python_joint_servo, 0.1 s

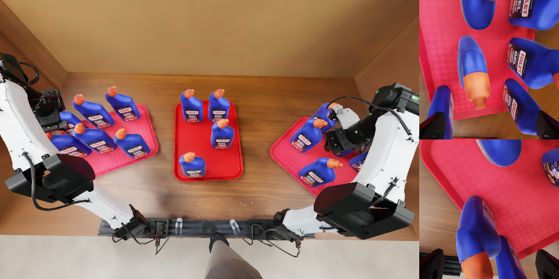R joints -33 95 102 -92 2 -45, 251 -416 248, 6 -6 -100, 20 -98 7, 72. L joints 37 113 131 -95 0 -75, 319 477 279, 19 13 -97, 90 37 23, 72. Camera 5 6 811, 42 -1 -91, 1 -100 1
right.servo_j([-0.578, 1.655, 1.781, -1.601, 0.035, -0.789])
right.gripper.move(0.072)
left.servo_j([0.642, 1.973, 2.286, -1.659, -0.002, -1.309])
left.gripper.move(0.072)

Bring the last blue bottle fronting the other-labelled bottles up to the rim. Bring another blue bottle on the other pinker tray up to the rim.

right.servo_j([-0.505, 1.720, 1.875, -1.558, 0.017, -0.945])
